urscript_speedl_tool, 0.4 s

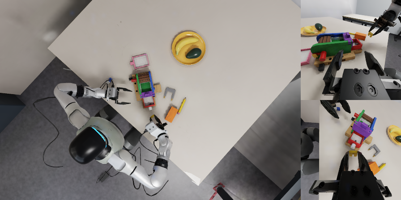R 14 1233 -48, -36 57 74, 77 -26 58, 23. L -114 1242 64, 98 17 -13, -13 -1 -99, 60. Camera 1327, 0 100 4, 100 0 0

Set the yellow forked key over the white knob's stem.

speedl(in_tool([0.032, 0.021, 0.073, -0.31, 0.37, 0.52]), a=5) # right
rq_move(255) # right
speedl(in_tool([0.000, 0.000, 0.000, 0.00, 0.00, 0.00]), a=5) # left
rq_move(68) # left
